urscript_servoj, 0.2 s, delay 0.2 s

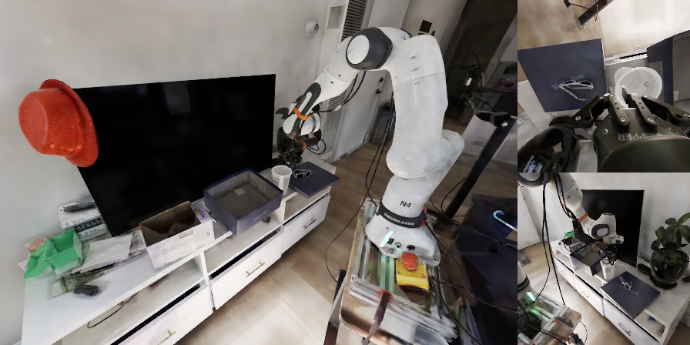R joints -29 27 -1 -123 0 152 -1, 486 -286 171, 0 0 -100, 49 87 -1, 26. Camera 147 682 742, 42 -74 -53, -86 -51 3
servoj([-0.5097, 0.4660, -0.0208, -2.1535, 0.0013, 2.6498, -0.0158])
rq_move(179)

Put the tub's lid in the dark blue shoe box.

servoj([-0.5114, 0.5130, -0.0187, -2.1309, 0.0034, 2.6730, -0.0188])
rq_move(180)
